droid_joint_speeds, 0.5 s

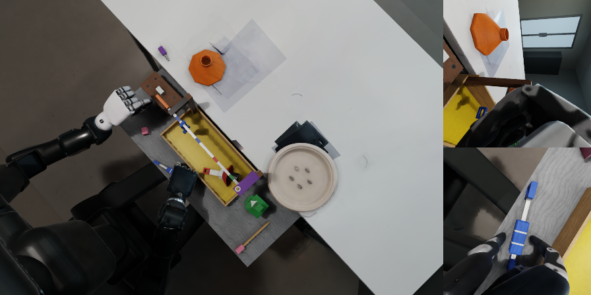R joints -16 3 27 -7 -76 9 52, 324 58 -46, -14 34 -93, 79 60 10, 33, tips -11 83 179, -16 135 188, -23 87 125, -40 84 125, -57 84 116. L joints -4 25 -13 -4 74 5 42, 420 240 145, 91 -35 -22, 20 -10 97, 0, tips 21 106 166, 22 136 171, 26 104 118, 46 107 114, 62 108 107. Camera 437 -63 1102, 6 8 -100, 80 -61 0

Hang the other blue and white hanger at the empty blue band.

[0.01, 0.03, -0.03, 0.00, 0.00, -0.05, 0.01, 0.76, 0.001, 0.002, 0.000, 0.001, -0.006, -0.001, 0.000, 0.000, 0.000, 0.000, 0.000, 0.000, 0.000, 0.000, 0.000, 0.00, 0.00, 0.00, 0.00, 0.00, 0.00, 0.00, 1.00, 0.000, 0.000, 0.000, 0.000, 0.000, 0.000, 0.000, 0.000, 0.000, 0.000, 0.000, 0.000, 0.000, 0.000, 0.000]
